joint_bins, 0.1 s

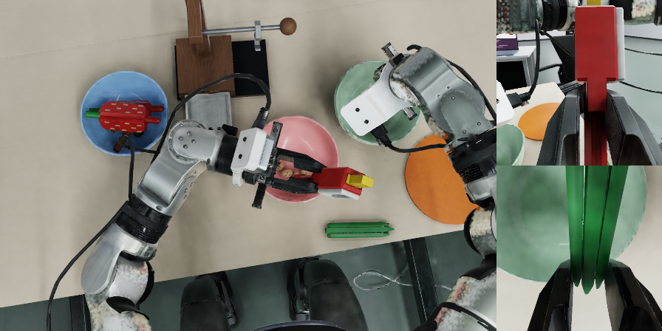R joints -80 -58 60 27 -17 -11 72, 381 -208 88, 31 -6 -95, 82 52 24, 22. L joints -58 29 -37 14 -53 7 -72, 234 -75 186, -39 -92 9, -92 39 0, 15. Camera 146 27 816, 19 -2 -98, -12 -99 0

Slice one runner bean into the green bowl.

128 128 128 127 128 128 127 56 128 128 128 128 128 128 128 0
